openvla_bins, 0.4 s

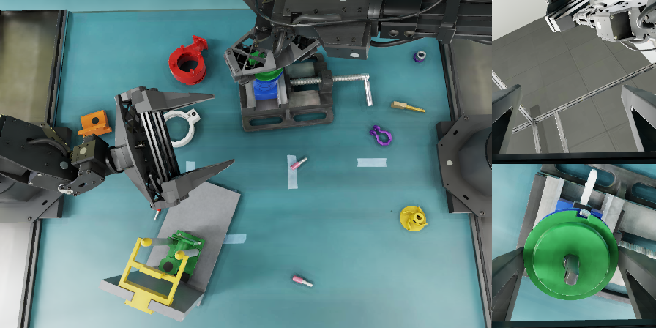R 35 -181 602, -7 -2 100, 92 -40 6, 67. L -37 -40 406, 94 -25 -22, -28 -95 -11, 77. Camera 673, -2 -23 -97

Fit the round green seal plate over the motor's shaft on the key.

126 128 129 128 131 145 185 128 128 128 128 128 128 255
